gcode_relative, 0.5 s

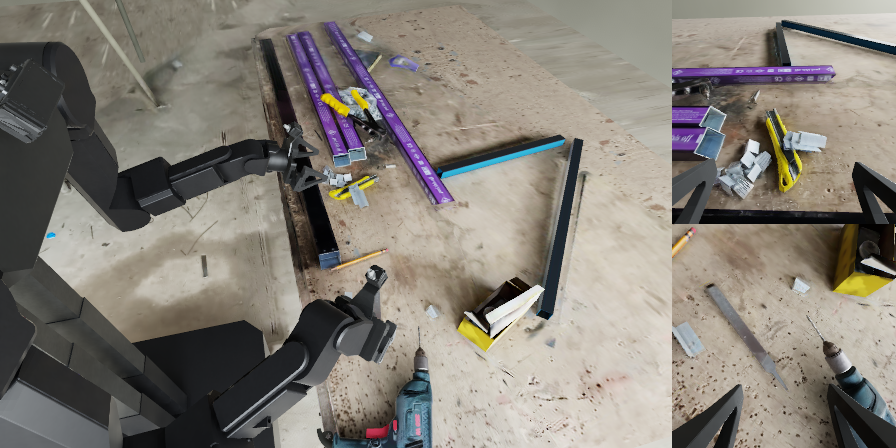R 459 -121 114, 56 23 -79, 61 -77 20, 64. L 440 331 123, 93 3 -35, 3 -100 -1, 99. Camera 328 -397 757, 14 63 -76, 98 -21 0

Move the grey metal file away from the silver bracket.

T1 G91 G1 X5.7 Y34.3 Z0.3 A-8.8 B12.6 C12.4 S51.3
T2 G91 G1 X-0.2 Y-0.1 Z-0.4
